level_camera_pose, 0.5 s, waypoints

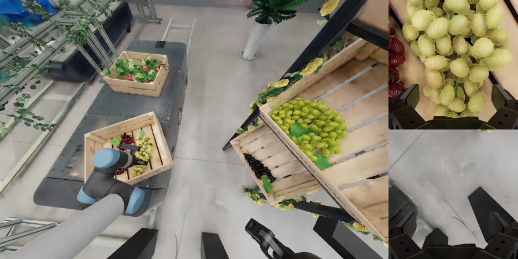R 163 338 -134, -2 100 -2, 66 0 -75, 85. L -348 702 115, -4 99 11, 98 6 -17, 85. Camera 763, 0 90 44, 100 0 0
R541584217498600498566500425085 L413676279496599511598506483085

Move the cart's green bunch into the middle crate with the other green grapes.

L413679280496599512598506483045
